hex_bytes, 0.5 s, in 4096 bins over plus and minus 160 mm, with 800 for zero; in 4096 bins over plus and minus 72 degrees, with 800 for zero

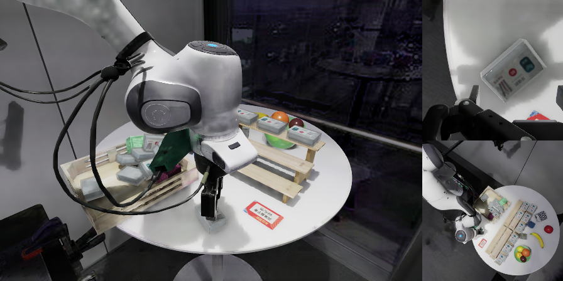R 3 389 404, 0 99 12, 20 -11 97, 83. Camera 453, -1 49 87, 100 1 0

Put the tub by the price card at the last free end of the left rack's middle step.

8878327C384C79648F002
